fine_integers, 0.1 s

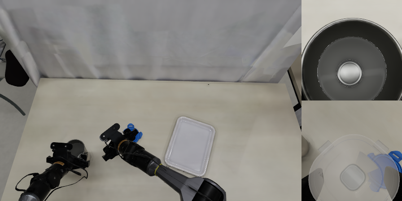R 328 106 140, 43 40 -81, 69 -73 0, 78. L 277 274 112, 59 -6 -81, -10 -100 0, 81. Camera 64 -37 992, 47 0 -88, 1 -100 1
32822,10617,13960,-25901,-10296,-8518,7818,27716,27410,11169,29541,-1458,9630,8081

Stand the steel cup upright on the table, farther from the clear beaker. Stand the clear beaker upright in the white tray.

32859,9914,17179,-26018,-10200,-8519,7095,28520,27252,14442,29534,-1475,9591,7387
